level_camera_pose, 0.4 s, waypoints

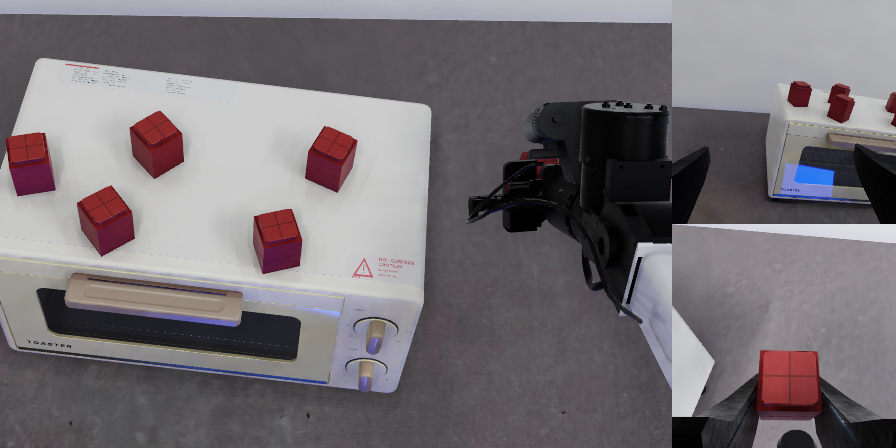R 248 750 559, -11 68 72, 99 1 15, 31. L -284 648 230, 18 4 98, 97 -20 -17, 93. Camera 921, 7 83 56, 100 -9 0
R562687390489568572599501515031 L429662308518504598597480483093

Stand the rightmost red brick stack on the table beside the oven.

R565713404495568573600500506000
